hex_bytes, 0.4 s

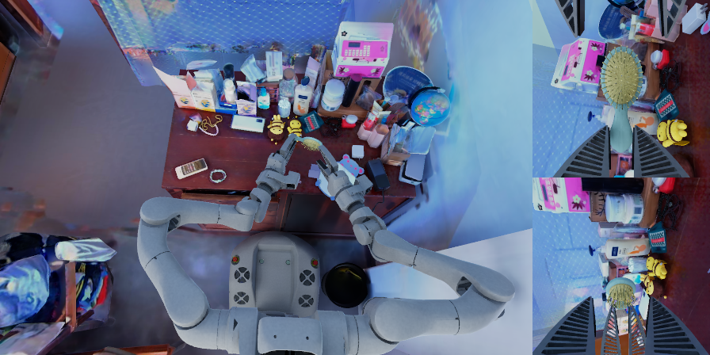R 203 1108 486, -37 29 88, 3 95 -30, 71. L 105 1139 567, 44 19 88, 9 97 -25, 29. Camera 1323, 0 94 34, 100 0 0

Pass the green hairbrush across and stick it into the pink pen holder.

7F37D69FC7CE8137DC6567FD7FE8048057FD804CE4
